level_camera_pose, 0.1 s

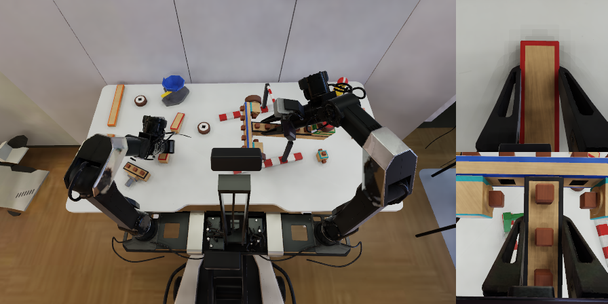R 98 616 412, -83 56 8, -2 -17 99, 31. L -260 837 477, 4 86 50, 100 0 -8, 31. Camera 859, -2 88 47, 100 2 0
R525654353417556508498483599031 L435709369504586550600500492031

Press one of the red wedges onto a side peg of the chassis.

R515654350418558498475468592000 L435709369504586550600500492000
